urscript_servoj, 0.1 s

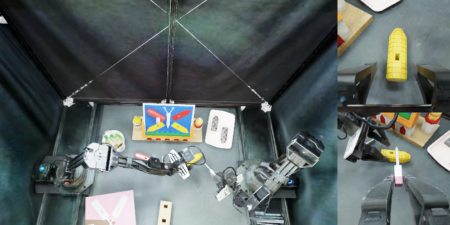R joints 49 -18 56 -59 78 128, -5 -221 148, 67 53 -52, 63 -77 2, 12. L joints 0 33 3 65 26 -86, 86 -115 34, 39 -61 -69, -84 -54 0, 53. Camera -217 18 1244, 43 -2 -90, 2 -100 3
servoj([0.8472, -0.3136, 0.9846, -1.0365, 1.3700, 2.2332]) # right
rq_move(212) # right
servoj([0.0041, 0.5702, 0.0469, 1.1324, 0.4460, -1.5048]) # left
rq_move(61) # left

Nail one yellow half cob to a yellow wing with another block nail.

servoj([0.8544, -0.3091, 0.9703, -1.0399, 1.3655, 2.2399]) # right
rq_move(255) # right
servoj([0.0005, 0.5723, 0.0535, 1.1427, 0.4420, -1.4963]) # left
rq_move(57) # left
